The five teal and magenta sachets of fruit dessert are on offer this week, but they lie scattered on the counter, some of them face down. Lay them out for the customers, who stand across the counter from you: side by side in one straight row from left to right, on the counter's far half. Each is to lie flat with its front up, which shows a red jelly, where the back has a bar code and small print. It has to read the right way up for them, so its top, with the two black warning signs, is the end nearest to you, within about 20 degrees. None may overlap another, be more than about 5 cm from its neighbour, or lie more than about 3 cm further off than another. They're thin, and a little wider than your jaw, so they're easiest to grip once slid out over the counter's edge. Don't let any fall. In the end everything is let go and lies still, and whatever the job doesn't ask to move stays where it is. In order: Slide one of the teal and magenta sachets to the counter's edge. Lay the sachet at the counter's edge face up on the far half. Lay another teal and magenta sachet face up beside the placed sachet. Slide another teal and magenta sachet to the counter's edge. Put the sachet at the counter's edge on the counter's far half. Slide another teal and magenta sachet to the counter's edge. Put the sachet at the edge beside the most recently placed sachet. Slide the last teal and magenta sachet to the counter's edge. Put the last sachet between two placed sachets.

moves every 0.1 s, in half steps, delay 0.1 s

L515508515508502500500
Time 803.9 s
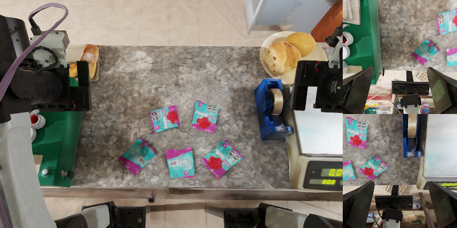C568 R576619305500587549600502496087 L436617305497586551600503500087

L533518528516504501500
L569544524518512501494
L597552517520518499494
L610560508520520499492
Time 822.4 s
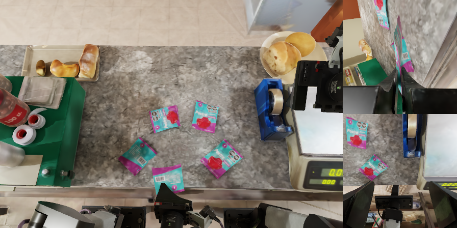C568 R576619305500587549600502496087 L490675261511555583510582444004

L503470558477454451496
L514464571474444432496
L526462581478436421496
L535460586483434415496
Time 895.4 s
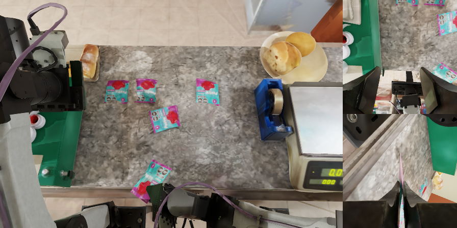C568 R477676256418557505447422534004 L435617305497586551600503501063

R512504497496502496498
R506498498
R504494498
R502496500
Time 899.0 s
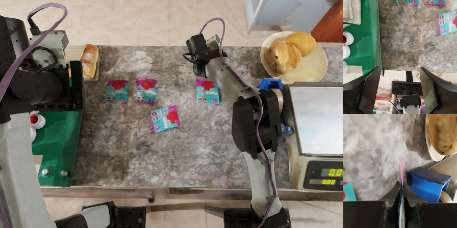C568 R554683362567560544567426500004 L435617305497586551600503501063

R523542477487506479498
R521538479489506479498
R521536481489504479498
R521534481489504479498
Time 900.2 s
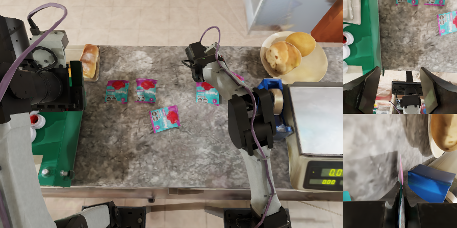C568 R557688360573555540560420500004 L435617305497586551600503501063

hold
hold
R500504498498500502514
R498508500500500502509
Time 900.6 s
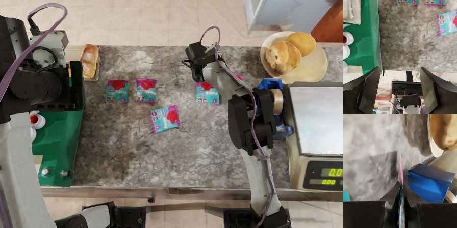C568 R558688360573555540560420500005 L435617305497586551600503501063

R494516500500500502517
R490522499500500502509
R490528493496500500517
R493528488492500500511
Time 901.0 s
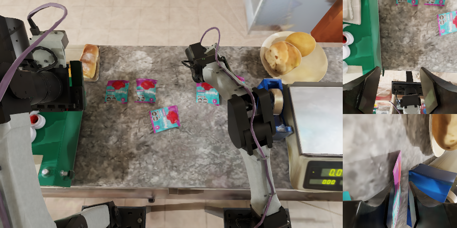C568 R558690359574555539560420500027 L435617305497586551600503501063

R477512487492500498510
R461496488494500498500
R452488495
R452484497
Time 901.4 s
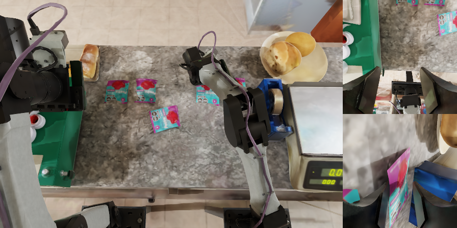C568 R554692358575556536559419503036 L435617305497586551600503501063

R456478508504498502500
R455476516508498504500
R451454515508498504500
R450434507
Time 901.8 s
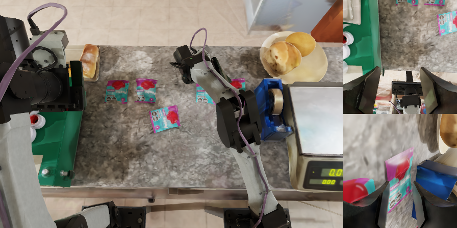C568 R547689360574555539560420501036 L435617305497586551600503501063

R411442477522512533515
R377462445537524564515
R344484422543536590519
R320472418552544611511
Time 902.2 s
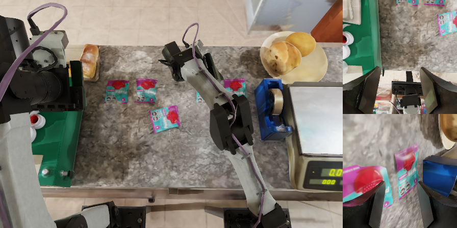C568 R533688354567562540571431488055 L435617305497586551600503501063

R319456436554548615511
R327458447548550615506
R352472462537542598500
R374482465526534581500
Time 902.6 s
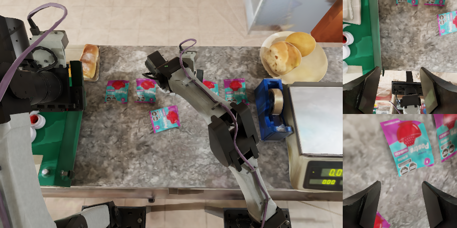C568 R512685342546578543587471460066 L435617305497586551600503501063

R401484471517524563500
R421478474511516549500
R439466489510510539500
R452456499510506533500
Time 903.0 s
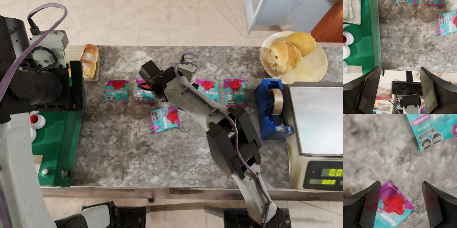C568 R504690336538583540585485450066 L435617305497586551600503501063

R458452508510502529500
R462452508511500525500
R464452508511498523500
R466452508511498523500
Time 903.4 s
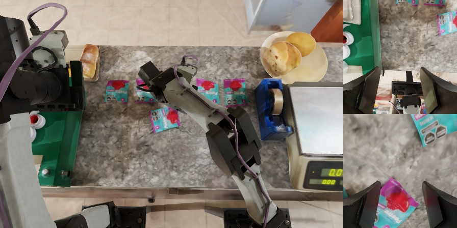C568 R503689336536584540585489448066 L435617305497586551600503501063

R470456506509496519500
R478470505505498514500
R488492501502498506500
R496506500
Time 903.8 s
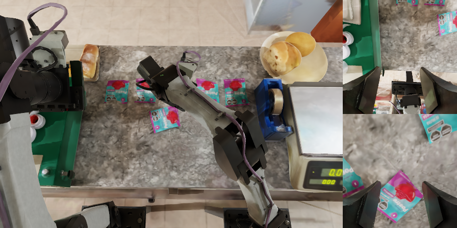C568 R500683337528585544586498448066 L435617305497586551600503501063

R500508500
R502508498
R502508498
R502508498
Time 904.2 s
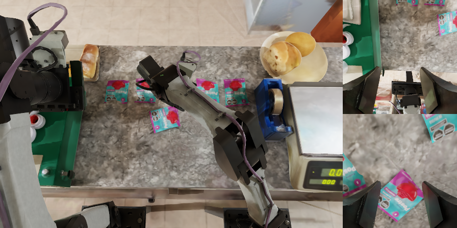C568 R499683337528585544586499449066 L435617305497586551600503501063

R502506500
R504506500
R502506500
R502506500
R502506500
R504506500
R502504500
R502504500
R502504500
R502504500
R501516512502500500500
R499530526506500504500
R501542522
R503554514502500500500
R506552506498500498500
R508546506
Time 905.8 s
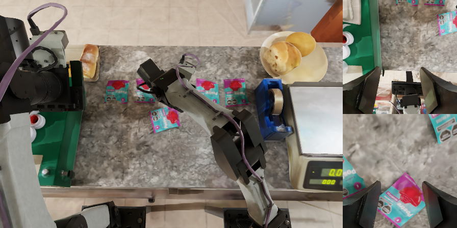C568 R498689338527585545586501449066 L435617305497586551600503501063

R510538505498500498500
R510534503
R510530503498500498500
R510530501496498496500
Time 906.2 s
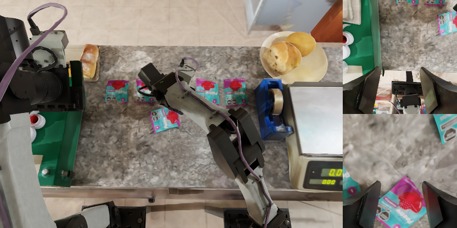C568 R499692337527585545586500449066 L435617305497586551600503501063

R510524503
R510518503
R510514503
R508514502
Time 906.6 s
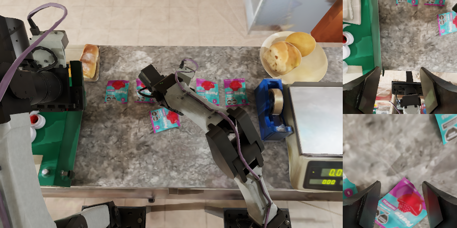C568 R499694337527585545586499449066 L435617305497586551600503501063

R508514502
R510514503
R510512503
R508508502
R506504502
hold
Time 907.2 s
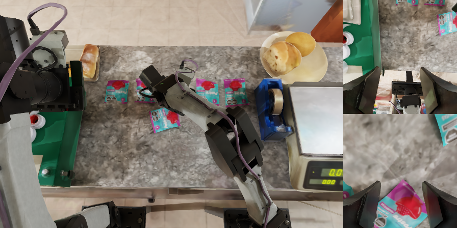C568 R500695337528585544586498450066 L435617305497586551600503501063

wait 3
R496500494500502500500
R493502488502504502500
R483502477
R474500469504502502500
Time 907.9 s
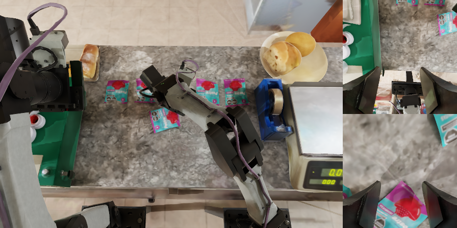C568 R500696337528585544586498449066 L435617305497586551600503501063

R468498462504496504500
R460498454502488506500
R457498448498480508500
R457496442496476508500
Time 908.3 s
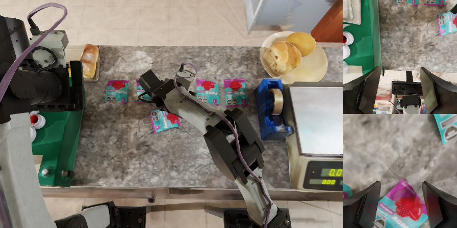C568 R499696336529582549587500450066 L435617305497586551600503501063

R461496436494472508500
R463496434492472508500
R465496434490470507500
R467496434490470507500
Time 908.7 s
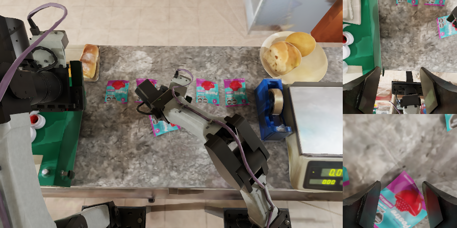C568 R496696330524581553591500459066 L435617305497586551600503501063

R470496430488470507500
R470496426488468505500
R470496426488468505500
R472496424488466505500
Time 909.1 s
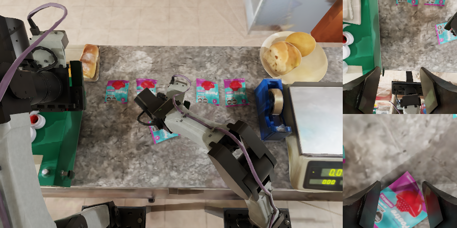C568 R495696324518581555595500470066 L435617305497586551600503501063

R474496421488464505500
R476496419488462503500
R478496417488462503500
R478496417490460503500
